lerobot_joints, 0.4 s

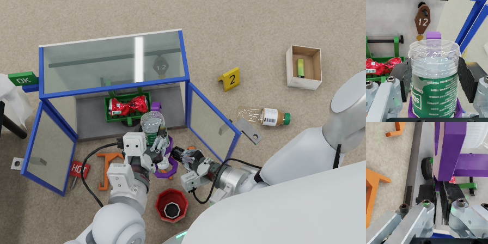R joints 0 66 -111 87 20 -17 56, 401 28 142, 68 63 -39, 49 1 87, 8. L joints 58 -43 20 -121 -50 7 -34, 428 58 312, 82 -38 -43, -33 -92 20, 48. Camera 103 66 1172, 34 -9 -94, -25 -97 0
{"right_j1.pos": -0.5, "right_j2.pos": 66.1, "right_j3.pos": -111.5, "right_j4.pos": 86.6, "right_j5.pos": 19.5, "right_j6.pos": -17.0, "right_j7.pos": 55.8, "right_grip.pos": 8, "left_j1.pos": 57.8, "left_j2.pos": -43.1, "left_j3.pos": 20.5, "left_j4.pos": -121.4, "left_j5.pos": -50.2, "left_j6.pos": 7.1, "left_j7.pos": -34.2, "left_grip.pos": 48}

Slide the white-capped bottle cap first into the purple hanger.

{"right_j1.pos": -0.5, "right_j2.pos": 66.1, "right_j3.pos": -111.5, "right_j4.pos": 86.6, "right_j5.pos": 19.5, "right_j6.pos": -17.0, "right_j7.pos": 55.8, "right_grip.pos": 0, "left_j1.pos": 58.7, "left_j2.pos": -43.2, "left_j3.pos": 21.3, "left_j4.pos": -120.2, "left_j5.pos": -49.0, "left_j6.pos": 5.6, "left_j7.pos": -33.8, "left_grip.pos": 4}
